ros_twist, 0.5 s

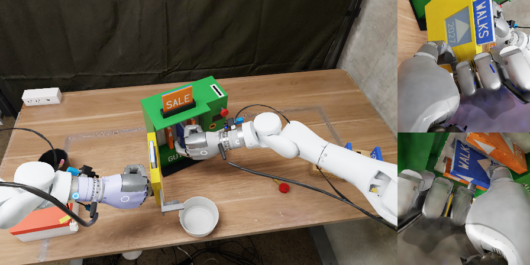R 630 34 130, 89 37 -25, 35 -93 -12, 23, tips -62 -144 230, -58 -175 230, -30 -142 132, -9 -145 129, 10 -152 121. L 479 175 163, 83 -28 -48, -31 -95 1, 0, tips -47 170 207, -49 176 211, -24 157 120, -4 160 116, 15 165 107. Camera 35 94 876, 62 -11 -77, -18 -98 0

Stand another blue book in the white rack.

right_twist: {linear: {x: -0.048, y: -0.016, z: -0.003}, angular: {x: -0.15, y: -0.12, z: -0.12}}
right_gripper: {position: 0.000}
right_thumb: {thumb_x: 0.014, thumb_y: -0.025, thumb_z: -0.012}
right_index: {index_x: 0.009, index_y: 0.024, index_z: -0.011}
right_middle: {middle_x: 0.000, middle_y: 0.000, middle_z: 0.000}
right_ring: {ring_x: 0.000, ring_y: 0.000, ring_z: 0.000}
right_little: {little_x: 0.000, little_y: 0.000, little_z: 0.000}
left_twist: {linear: {x: 0.000, y: 0.000, z: 0.000}, angular: {x: 0.00, y: 0.00, z: 0.00}}
left_gripper: {position: 0.000}
left_thumb: {thumb_x: 0.000, thumb_y: 0.000, thumb_z: 0.000}
left_index: {index_x: 0.000, index_y: 0.000, index_z: 0.000}
left_middle: {middle_x: 0.000, middle_y: 0.000, middle_z: 0.000}
left_ring: {ring_x: 0.000, ring_y: 0.000, ring_z: 0.000}
left_little: {little_x: 0.000, little_y: 0.000, little_z: 0.000}
